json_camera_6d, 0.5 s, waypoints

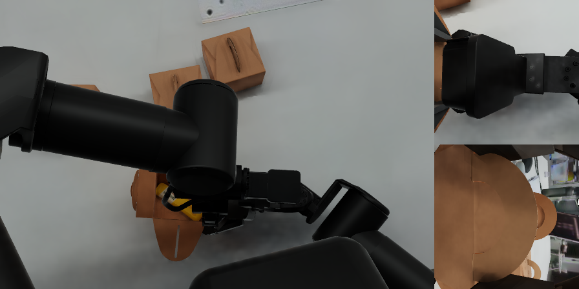R -50 96 1005, -95 0 32, 6 -98 17, 93. L -9 82 911, 0 18 98, -4 98 -18, 68. Camera 1050, 0 -17 -98
{"right": {"position": [-0.050, 0.096, 1.005], "rotation": [-0.313, -0.176, -0.933, 0.057, -0.984, 0.167], "gripper": 0.093}, "left": {"position": [-0.009, 0.082, 0.911], "rotation": [0.999, 0.041, -0.012, -0.043, 0.983, -0.179], "gripper": 0.068}}

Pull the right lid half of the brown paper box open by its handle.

{"right": {"position": [-0.051, 0.096, 1.005], "rotation": [-0.311, -0.175, -0.934, 0.052, -0.985, 0.167], "gripper": 0.089}, "left": {"position": [0.004, 0.082, 0.917], "rotation": [0.999, 0.044, -0.008, -0.044, 0.984, -0.170], "gripper": 0.063}}
